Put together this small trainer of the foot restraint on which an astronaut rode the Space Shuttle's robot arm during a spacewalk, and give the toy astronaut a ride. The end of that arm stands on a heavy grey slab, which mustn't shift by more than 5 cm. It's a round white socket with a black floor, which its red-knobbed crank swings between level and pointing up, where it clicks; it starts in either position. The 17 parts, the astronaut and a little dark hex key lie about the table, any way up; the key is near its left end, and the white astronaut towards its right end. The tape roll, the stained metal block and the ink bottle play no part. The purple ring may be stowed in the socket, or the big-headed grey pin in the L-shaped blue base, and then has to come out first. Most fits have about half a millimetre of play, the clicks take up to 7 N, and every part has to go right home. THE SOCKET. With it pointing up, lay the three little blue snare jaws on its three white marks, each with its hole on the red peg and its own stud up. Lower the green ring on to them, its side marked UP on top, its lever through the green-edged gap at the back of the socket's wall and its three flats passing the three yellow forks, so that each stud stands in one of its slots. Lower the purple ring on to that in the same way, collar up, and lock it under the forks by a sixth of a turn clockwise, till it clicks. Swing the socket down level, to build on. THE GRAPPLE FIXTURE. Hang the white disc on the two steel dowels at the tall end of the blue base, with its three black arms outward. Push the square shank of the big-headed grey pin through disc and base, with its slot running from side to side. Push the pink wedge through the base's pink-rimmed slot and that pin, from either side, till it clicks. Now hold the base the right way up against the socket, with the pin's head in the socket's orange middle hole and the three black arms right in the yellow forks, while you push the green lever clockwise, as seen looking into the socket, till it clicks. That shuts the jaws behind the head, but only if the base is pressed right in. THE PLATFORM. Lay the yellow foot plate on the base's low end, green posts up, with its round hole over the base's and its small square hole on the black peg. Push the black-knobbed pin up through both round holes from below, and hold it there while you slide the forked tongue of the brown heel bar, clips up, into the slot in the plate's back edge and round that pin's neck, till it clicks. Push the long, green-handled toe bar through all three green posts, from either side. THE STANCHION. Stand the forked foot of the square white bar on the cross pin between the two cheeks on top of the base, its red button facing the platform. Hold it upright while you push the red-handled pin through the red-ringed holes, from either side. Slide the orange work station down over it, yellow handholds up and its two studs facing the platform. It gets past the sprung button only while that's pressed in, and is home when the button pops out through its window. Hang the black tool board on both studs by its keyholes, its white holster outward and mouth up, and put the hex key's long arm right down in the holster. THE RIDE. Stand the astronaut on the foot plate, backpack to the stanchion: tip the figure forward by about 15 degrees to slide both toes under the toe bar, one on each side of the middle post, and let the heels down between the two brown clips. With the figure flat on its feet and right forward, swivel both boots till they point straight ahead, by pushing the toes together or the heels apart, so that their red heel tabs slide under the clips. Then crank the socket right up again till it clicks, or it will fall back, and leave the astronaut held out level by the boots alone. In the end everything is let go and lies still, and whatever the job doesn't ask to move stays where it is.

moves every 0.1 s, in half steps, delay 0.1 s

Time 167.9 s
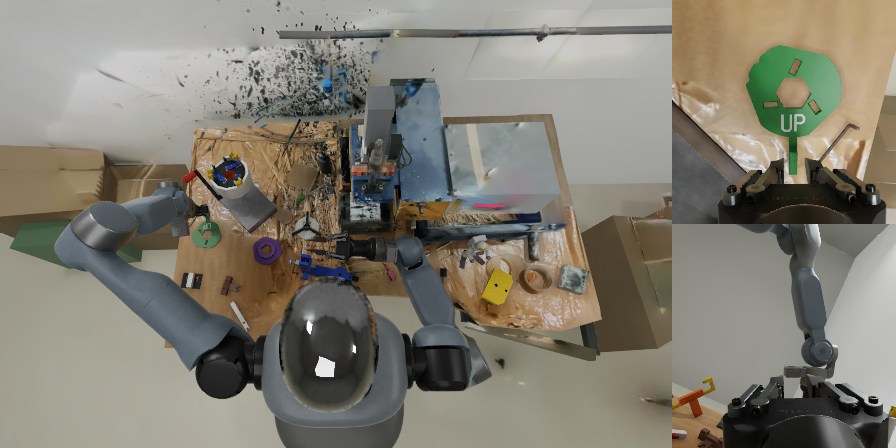C569 R478758332401484501508456590024e589777249 L382813379497596529401501489023e387667305

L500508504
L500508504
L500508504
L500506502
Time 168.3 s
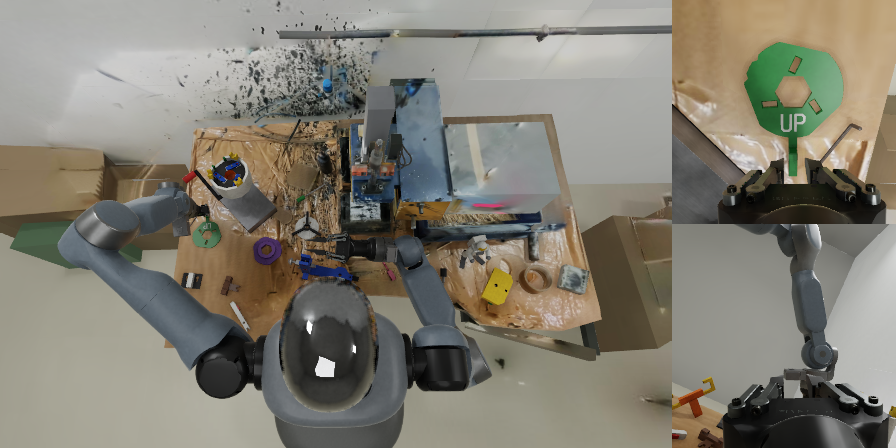C569 R478758332401484501508456590024e589777249 L382815380497596529401501489023e388668306

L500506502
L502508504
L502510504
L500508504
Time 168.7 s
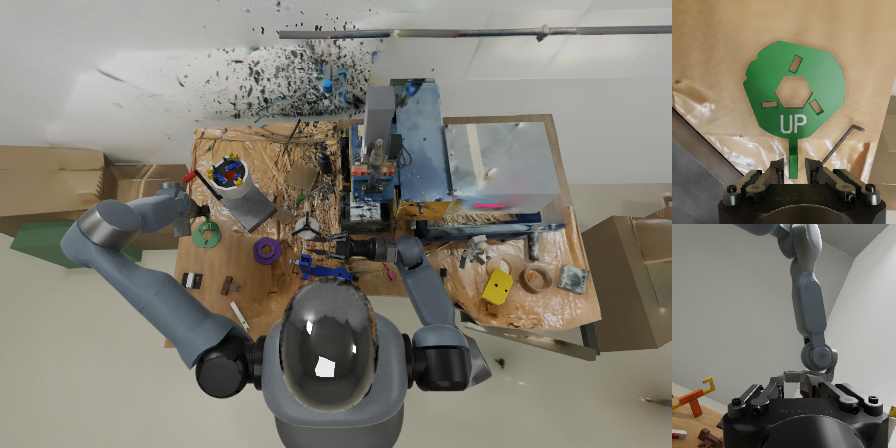C569 R478758332401484501508456590024e589777249 L382817380497596529401501489023e388669307

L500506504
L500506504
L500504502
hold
